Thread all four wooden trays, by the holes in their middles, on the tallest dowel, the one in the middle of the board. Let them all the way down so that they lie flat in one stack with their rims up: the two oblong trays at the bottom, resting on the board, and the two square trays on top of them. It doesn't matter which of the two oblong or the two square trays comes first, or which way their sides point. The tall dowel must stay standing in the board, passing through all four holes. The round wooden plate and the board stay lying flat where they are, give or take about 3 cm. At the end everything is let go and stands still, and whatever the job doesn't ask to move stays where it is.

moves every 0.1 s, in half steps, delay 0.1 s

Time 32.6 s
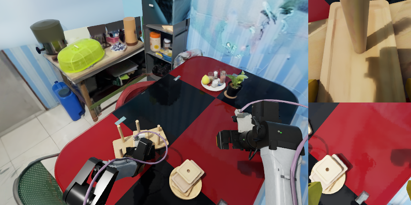C546 R567640329501589546600501495094 L471705361493568573600500509094

L536420473511524496500
L553438450506536501500
L565460436503544504500
L558478441499540506500
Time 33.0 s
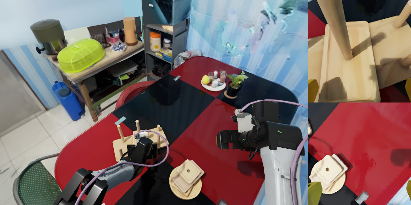C546 R567640329501589546600501495094 L477694358504563578600496498094

L558480446501538507500
L563476449503536504500
L567474446503536504500
L571472446504538502500
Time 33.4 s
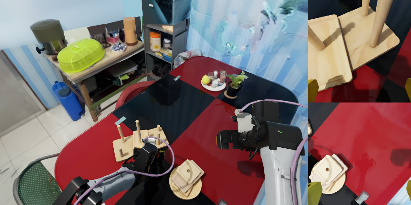C546 R567640329501589546600501495094 L487693349518563575598498479094

L571474446506536501500
L574476445507536499500
L576478446507536499500
L578474449509536495500
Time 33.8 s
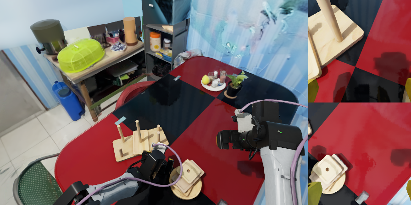C546 R567640329501589546600501495094 L498692341531563571592499461094

L581472453510536494500
L557472470510526494500
L559478471511528492500
L565484467511530492500
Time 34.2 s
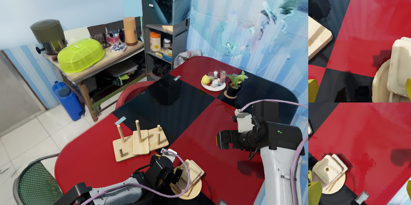C546 R567640329501589546600501495094 L509691333543561566584499446094

L575488461511534492500
L557490470508526493500
L547490476508522493500
L542488478509520491500
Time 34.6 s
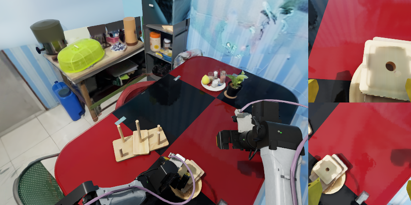C546 R567640329501589546600501495094 L517691328553559561576498435094

L543492476508522493500
L537494478507520495500
L530494484508516493500
L527494486509512491500
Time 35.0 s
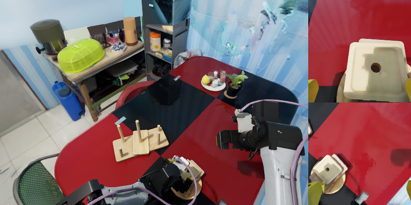C546 R567640329501589546600501495094 L522692325559557557570498429094

L524496487508512493500
L520496492505510494500
L516492495504508495500
L512494495504506497500
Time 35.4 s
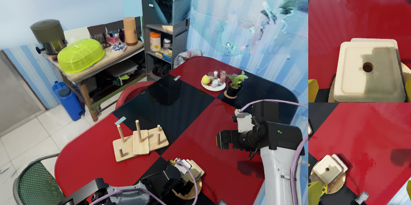C546 R567640329501589546600501495094 L524694324562555555567498426094

L510496494
L510500494
L508500493502504501500
L507498495
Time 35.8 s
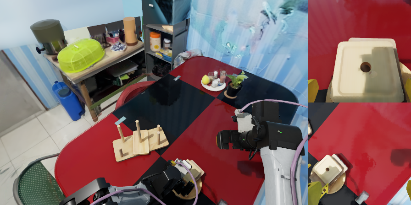C546 R567640329501589546600501495094 L524695323562556555567498426094

L507494495
L506494496
L506494496
L505494498
L505494498
L505494498
L504494500
L504494500
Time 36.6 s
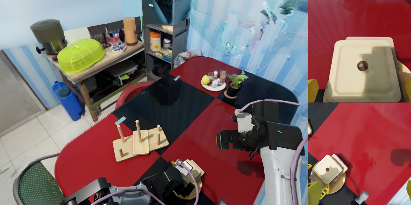C546 R567640329501589546600501495094 L525695322563556554566499425094

L504494502
L504494502
L504494502
L504494502
L504494502
L504498502
L506502501
L504508500499500502500
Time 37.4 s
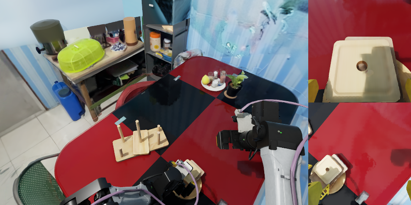C546 R567640329501589546600501495094 L525695322563556554566499425094

L504512500
L502508501
hold
hold
